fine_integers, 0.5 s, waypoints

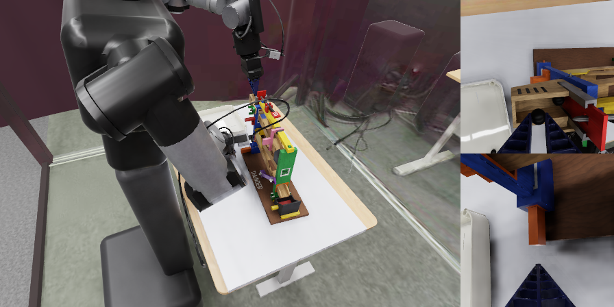R 287 89 37, 61 34 -71, -11 -86 -51, 0. L 396 146 255, 18 -24 -95, -13 -97 22, 16. Camera -19 -605 821, 26 64 -72, 92 -38 0
28689,8932,3736,-25169,3725,-8223,0,39595,14646,25486,28910,-1586,2867,1573

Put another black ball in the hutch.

28708,8919,3742,-25172,3721,-8225,0,39655,14383,24106,28942,-1565,2806,0
